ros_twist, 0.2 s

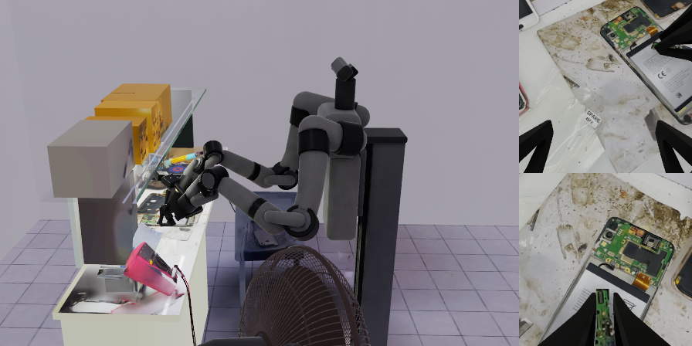R 596 -31 42, 57 30 -76, 47 -88 0, 14. L 559 91 71, 57 -44 -70, -61 -79 0, 83. Base. Camera 269 1701 810, 1 -94 -34, -100 -1 0

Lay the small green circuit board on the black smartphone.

right_twist: {linear: {x: 0.000, y: 0.023, z: 0.000}, angular: {x: 0.07, y: -0.04, z: 0.05}}
right_gripper: {position: 0.000}
left_twist: {linear: {x: 0.000, y: 0.000, z: 0.000}, angular: {x: 0.00, y: 0.00, z: 0.00}}
left_gripper: {position: 0.085}
cmd_vel: {linear: {x: 0.000, y: 0.000}, angular: {z: 0.00}}
